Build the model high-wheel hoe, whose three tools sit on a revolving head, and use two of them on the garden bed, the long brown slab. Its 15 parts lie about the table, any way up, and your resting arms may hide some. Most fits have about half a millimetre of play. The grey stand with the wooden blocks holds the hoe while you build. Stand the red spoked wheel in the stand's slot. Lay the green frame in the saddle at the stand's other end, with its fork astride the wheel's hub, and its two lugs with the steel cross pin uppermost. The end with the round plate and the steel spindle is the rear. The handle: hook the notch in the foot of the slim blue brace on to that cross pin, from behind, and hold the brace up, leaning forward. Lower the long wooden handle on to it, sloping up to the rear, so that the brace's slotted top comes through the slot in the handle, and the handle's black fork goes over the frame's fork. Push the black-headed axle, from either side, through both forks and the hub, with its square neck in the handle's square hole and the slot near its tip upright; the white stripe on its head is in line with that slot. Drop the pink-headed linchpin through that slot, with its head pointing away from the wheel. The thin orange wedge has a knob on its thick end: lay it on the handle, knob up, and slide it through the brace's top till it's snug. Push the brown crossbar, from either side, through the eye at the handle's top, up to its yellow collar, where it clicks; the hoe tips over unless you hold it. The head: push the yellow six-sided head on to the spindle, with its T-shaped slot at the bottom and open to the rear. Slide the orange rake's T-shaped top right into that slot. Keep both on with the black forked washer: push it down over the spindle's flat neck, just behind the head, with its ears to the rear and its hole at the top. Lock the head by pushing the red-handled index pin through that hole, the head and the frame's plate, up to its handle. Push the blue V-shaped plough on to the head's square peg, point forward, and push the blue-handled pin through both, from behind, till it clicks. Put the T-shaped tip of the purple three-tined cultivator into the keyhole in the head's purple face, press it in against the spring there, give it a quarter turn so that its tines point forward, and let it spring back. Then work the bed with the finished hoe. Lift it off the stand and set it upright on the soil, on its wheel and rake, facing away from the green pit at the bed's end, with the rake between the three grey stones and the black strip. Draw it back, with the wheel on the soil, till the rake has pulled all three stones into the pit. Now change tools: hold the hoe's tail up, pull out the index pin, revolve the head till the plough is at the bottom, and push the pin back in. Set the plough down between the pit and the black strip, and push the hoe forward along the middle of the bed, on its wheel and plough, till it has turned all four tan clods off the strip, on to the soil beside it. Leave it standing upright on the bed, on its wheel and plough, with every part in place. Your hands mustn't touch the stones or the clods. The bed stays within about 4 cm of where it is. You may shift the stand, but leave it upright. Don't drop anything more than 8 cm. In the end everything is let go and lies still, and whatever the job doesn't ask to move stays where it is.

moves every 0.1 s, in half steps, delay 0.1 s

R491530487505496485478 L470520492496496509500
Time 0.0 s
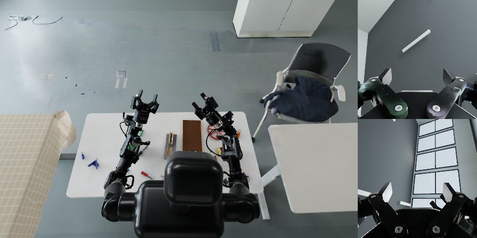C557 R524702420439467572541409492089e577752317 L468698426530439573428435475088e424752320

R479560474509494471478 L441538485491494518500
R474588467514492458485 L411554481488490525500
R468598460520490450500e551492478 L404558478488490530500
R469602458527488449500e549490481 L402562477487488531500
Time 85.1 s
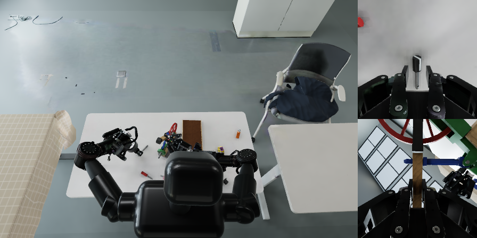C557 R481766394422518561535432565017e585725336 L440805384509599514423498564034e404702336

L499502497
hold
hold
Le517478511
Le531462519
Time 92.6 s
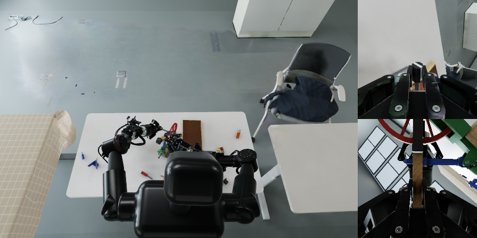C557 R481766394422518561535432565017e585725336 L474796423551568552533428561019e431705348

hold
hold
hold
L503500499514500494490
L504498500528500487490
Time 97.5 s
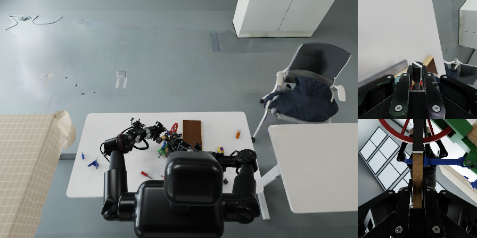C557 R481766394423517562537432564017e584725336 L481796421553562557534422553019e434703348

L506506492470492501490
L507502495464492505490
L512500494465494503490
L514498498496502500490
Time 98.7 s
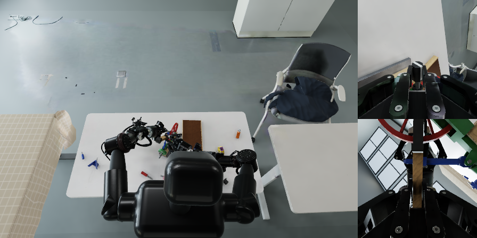C557 R482766394423517562537432564017e584725336 L482796420548573549533433567019e435702349

L521498493525510494490
L520500490532512493490
L517500488531512495490
L518502486501504498490
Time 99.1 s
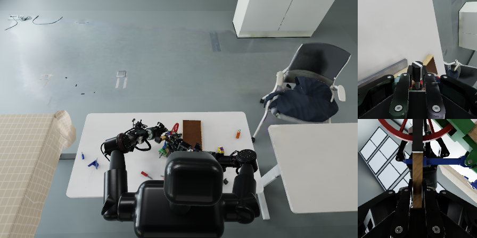C557 R482766394423517562537432564017e584725336 L483796420552563558534423553019e435703348

L519506485471496499490
L520502485464494500490
L524500487464494500490
L526498488493504497490
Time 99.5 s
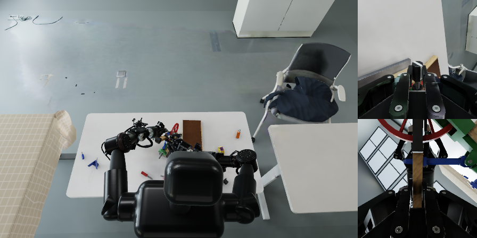C557 R481766394423517562536432564017e584725336 L483797419548572550532433567019e435701349

L529496490525512494490
L525498485532512493490
L523500484531514495490
L520502485500506496490e492506498
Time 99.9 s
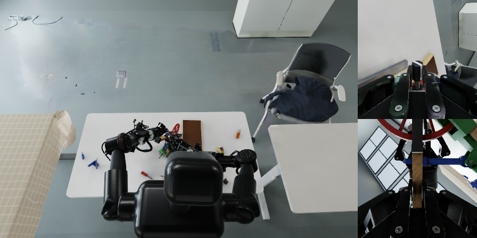C557 R481766394423516562536432564017e584725336 L484796419551563559535423553019e436702349

L519504485470496497490e496492500
L517500488462494500490
R503502504 L518498491462494500490
R503502504 L520496492490500497490
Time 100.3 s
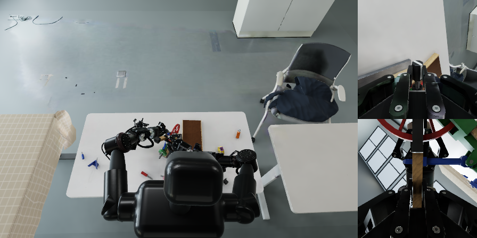C557 R481766394423517561536432564017e584725336 L484797418548573549532433567019e435702349

R505502504 L521496494515508496490
R503502504 L518498491521510494490
R503502504 L515498492523510493490
R503502504 L515498492522508495490
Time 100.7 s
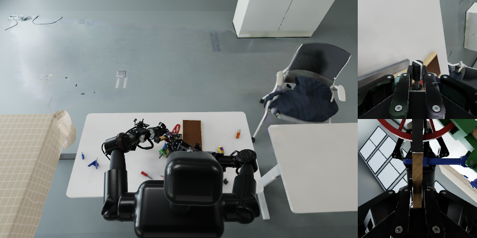C557 R481766394423516561536432564017e584725336 L485796418550567554534427559019e435702349

R503502504 L513500491520508496490
R503502504 L513500491501504498490
R503502504 L513502491483498498490
R503502504 L513500491480498499490e498494499
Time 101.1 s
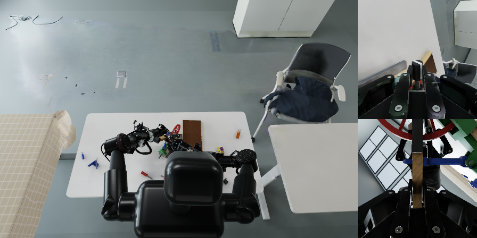C557 R481766394423516561536432564017e584725336 L485796418552563558534423553019e434703348

R505502504 L515498492483500498490
R505502504 L514498494490500497490
R505500504 L514498494
R505500504 L514498494
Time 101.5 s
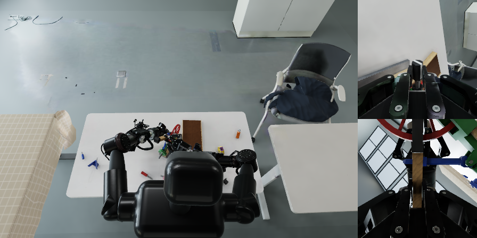C557 R481766394423517561536432564017e584725336 L485797418550568554534428560019e434702348

R505502504 L514498494
R505502504 L514498494
R505502504 L514498494
R505500504 L514498494
R505500504 L514498494
R505502504 L514498494
R505502504 L514498494
R503502504 L514498494
R505502504 L514498494
R505502504 L514498494
R506502501 L514498494
R509502500499506497490 L514498494
R512502499499508497490 L513498495
R511500496500506500490e512520484 L513498495
R511500496499506502490e514526480 L511498496
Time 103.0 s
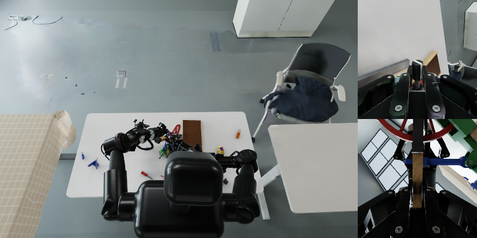C557 R482766393425518563537432563017e585726335 L486796418550568553533428561019e434702348

R511500496499506502490 L511498496
R504500495 L511498496
L511498496
L511498496
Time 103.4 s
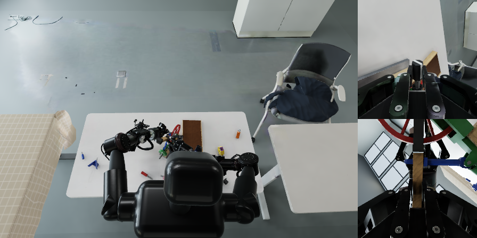C557 R484766393427517566539432562017e587728333 L486796418550568553533428561019e434702348

L511498496
L511498496
L511498496
L510498498
L510498498
L510498498
L510498498
L510498498
L510498498
L510498498
L511498496515506496490
L513498495530512497490
L507502495504502500490
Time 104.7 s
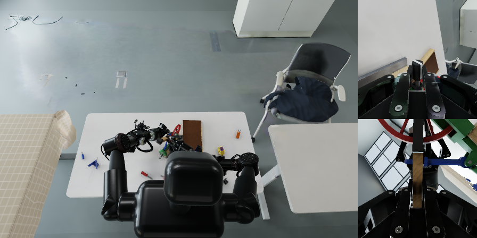C557 R484766393427517566540432562017e587729333 L487796418553563557534423554019e434702348

L504504495472492502490
L506502496465490503490
L510498498466492501490
L512498497496500498490
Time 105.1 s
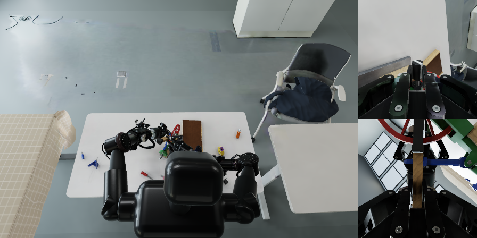C557 R484766392427517566539432562017e587729333 L487797417549573548532434567019e435702349

L514496498528508498490
L511500492535510497490
L511502492533512496490
L504502495503502499490
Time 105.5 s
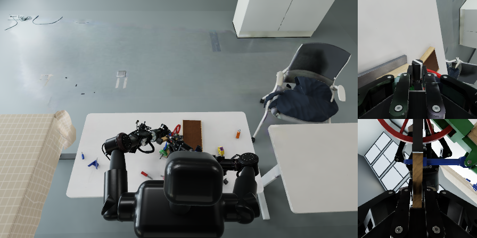C557 R484766393427517566540432562017e587729333 L489796417553563557534423553019e435702349

L505504494473494500490
L509500495466492501490
L511500496466490501490
L512498497496500500490
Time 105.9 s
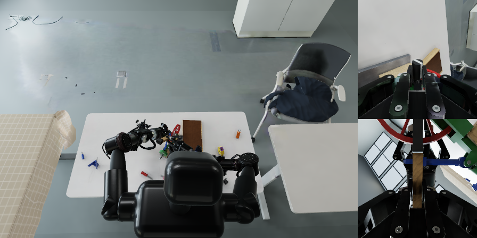C557 R484766392427517566539432562017e587729333 L488797416549572549532433567019e436701349

L512498497526510497490
L508500493533512496490e481516498
L505502494532510498490e481524498
L496502500509500500490
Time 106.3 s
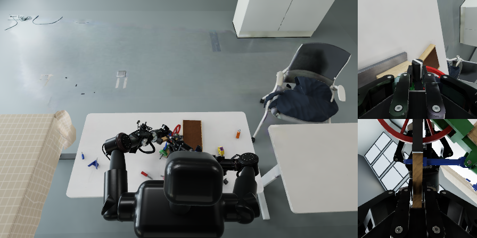C557 R484766392427517566540432562017e587729333 L491796416553563556535423553019e435702349

L496502500487496500490
L497500501477494502490
L497500501474492503490
L499500502475492501490
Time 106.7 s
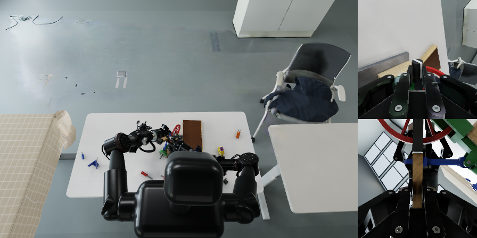C557 R484766392427517566539432562017e587729333 L490796415551568552533428561019e434702348

L501500503478492500490
L501500503498498499490
L501500503516504499490
L499500502518504500490
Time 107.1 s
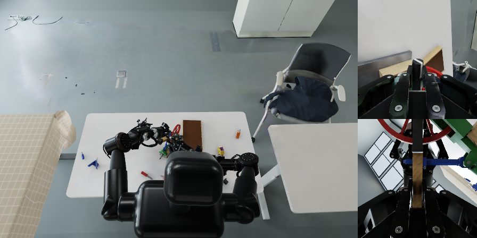C557 R484766392427517566539432562017e587729333 L490796415550572548532433567019e435702349

L497502501515504501490
L495502502509502500490
L492502503
L492502503
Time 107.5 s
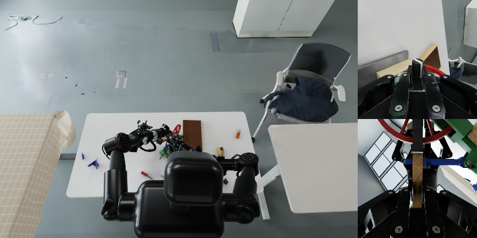C557 R484766393427517566540432562017e587729333 L491796415552567552533427560019e435702348

L492502503
L492502503
L494502504
L494502504
L494500504
L495500502
L495500502
L496500503
L496500503
L496500503
L496500503
L496500503
L496500503
L496500503
L496500503
hold
R500500500500500500514 L499500502500500500514
R500500500500500500513 L500500500500500500513
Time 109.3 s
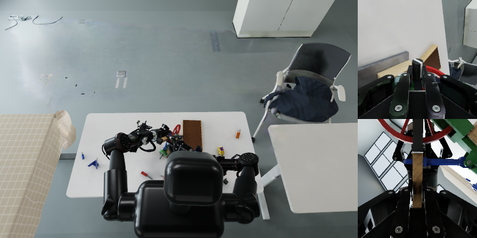C557 R484766392427517566540432562017e587729333 L490796415552568552533428560019e434702348

R500500500500500500510 L501500498500500500510
Re503508495 L503498499
Re503508495 L504496502
R501506498 L504494502
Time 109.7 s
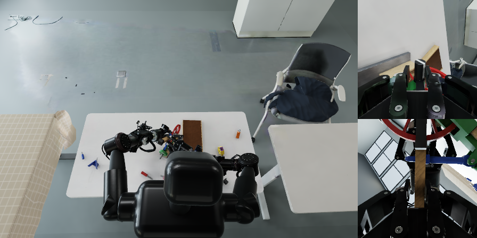C557 R484765393427516566540432561028e587729333 L490797415551568552534428561030e434702348

R501506498 L504496502
R501506498 L504496502
R501506498 L504496502
R501506498 L504496502
R501504498 L504496502
L504496502
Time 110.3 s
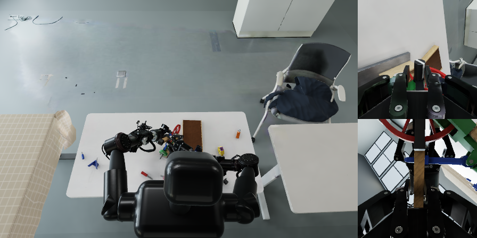C557 R484765393427517566540432562028e588729332 L490797415551568552534428561030e434701348

L504496502
L504498500
L504498500
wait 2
R522496482 L489480486
R542490463 L474462472
R569496471498504495500 L446456460508510506500
R588500487497508492500e570484456 L431456449515518514500
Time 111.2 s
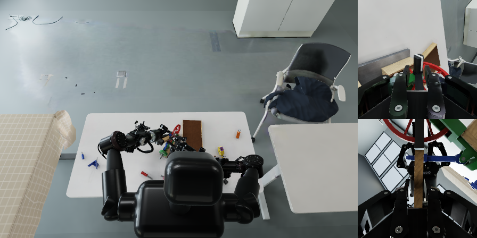C557 R490765388427518566539432562028e593728329 L487791411552567552535427559030e431696347

R603506512496512489500e566478454 L429470441527528522500
R607512527494514486500 L435482437536538526500
R610508535496514485500 L442496432539540525500
R607504536498514486500 L450500434541540522500
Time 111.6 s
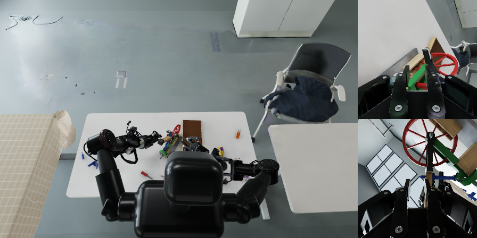C557 R512767391435527571538431561028e606722322 L473786399555564554559425529030e422686343

R608506534496514485500 L459506433541540520500e449518482
R610506535496514485500 L461510434542540518500e443530481
R611506538496514485500 L468514438540538513500
R609506537496514485500 L473520436540540515500
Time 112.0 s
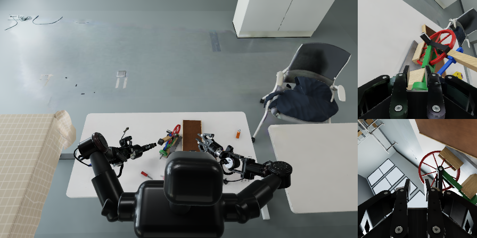C557 R535770398446536576536429560028e613713316 L466786386564554555572432483030e414689340

R609506537499514484500 L482526436541542516500
R611506538497514483500 L483528438542542514500
R607508536496514485500 L491532440539544512500
R603504534498514486500 L497534443538544514500
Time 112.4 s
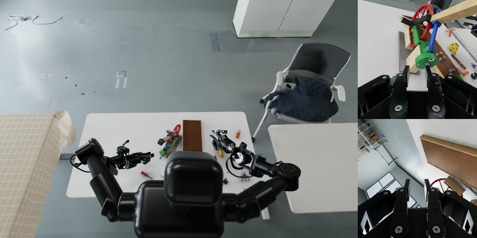C557 R558772405459545579534427559028e617707312 L464790372577544546564452440030e407699337

R583506527497510488500 L497536447540544513500e430560433
R566504523498508490500 L500540445540548513500e450560443
R549500517498506495500 L506548445537550516500
R538500514500506496500 L515548447532548516500
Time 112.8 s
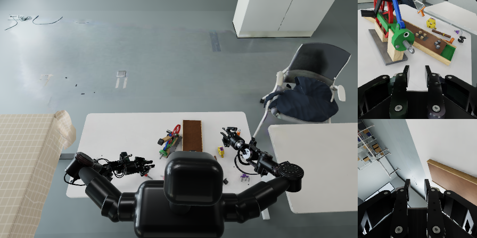C557 R574774410468550581532425558028e618705310 L466797360587541527538479410030e396710327

R518498509 L524540451525546512500
R505498503 L525538457519540511500
L526532470514532509500
L525526476511524505500
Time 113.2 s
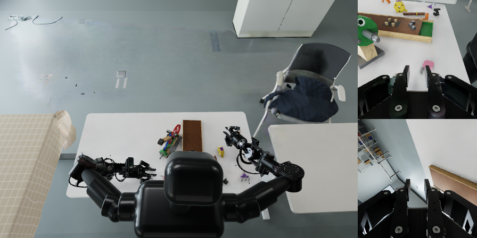C557 R577774411471550581532425558028e618705310 L471806350588547507508499400030e397716327

L514514489505512503500e499518493
L506502496e493510488
hold
L497502496
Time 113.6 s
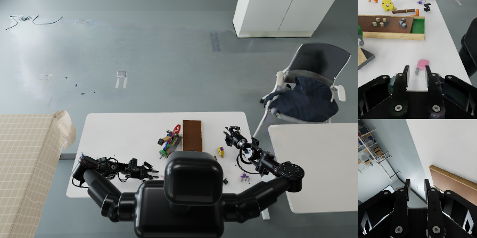C557 R578774411471550582532425558028e618705310 L473808348588548501500502400030e398719327

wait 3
L509512500
L520518501
L524518501
L515510501e495520487
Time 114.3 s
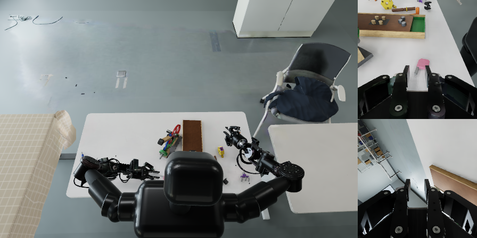C557 R578774411471550582532425557028e618704310 L475810348587549501501502400030e399721327

L512508499e492520480
L508508502
L511510501
L513510500
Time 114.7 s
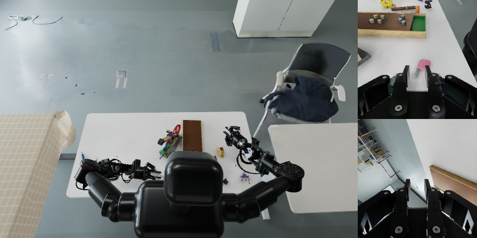C557 R578774411471550582532425557028e618704310 L477812349587549502501502400030e399725326

L513510500
L513510500e499516488
L511506501e495514487
L504502500
